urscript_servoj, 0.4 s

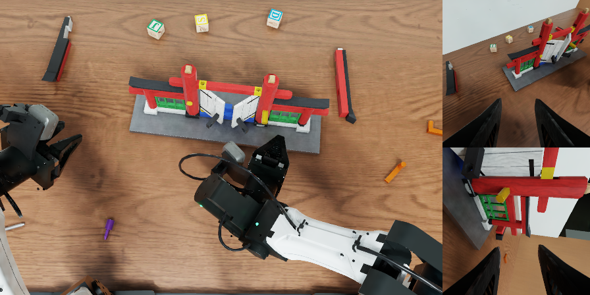R joints 58 94 42 -5 72 -36, 299 -80 132, 89 -37 -27, 27 -5 96, 44. L joints 36 70 52 -46 56 59, 288 294 220, 70 -51 -50, -59 -81 0, 41. Camera 31 37 885, 33 -1 -94, 1 -100 1
servoj([1.0106, 1.6414, 0.7287, -0.0857, 1.2494, -0.6361]) # right
rq_move(134) # right
servoj([0.6247, 1.2284, 0.9128, -0.7986, 0.9842, 1.0232]) # left
rq_move(143) # left

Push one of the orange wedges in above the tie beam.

servoj([0.8668, 1.4073, 0.7572, -0.4925, 1.0212, -0.2942]) # right
rq_move(130) # right
